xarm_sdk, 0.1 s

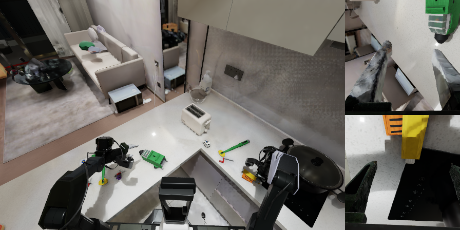R 317 -512 73, 0 -12 -99, 78 -62 8, 82. L 362 244 248, 61 -52 -61, -52 33 -79, 52. Camera -50 2 966, 70 3 -72, 4 -100 0
right.set_servo_cartesian([317.1, -511.6, 72.6, 175.5, 5.4, 51.0])
right.set_gripper_position(694)
left.set_servo_cartesian([362.4, 244.3, 247.8, -127.4, -4.0, -127.4])
left.set_gripper_position(437)

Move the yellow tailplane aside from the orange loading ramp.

right.set_servo_cartesian([317.1, -511.6, 72.6, 175.7, 5.7, 51.0])
right.set_gripper_position(439)
left.set_gripper_position(443)
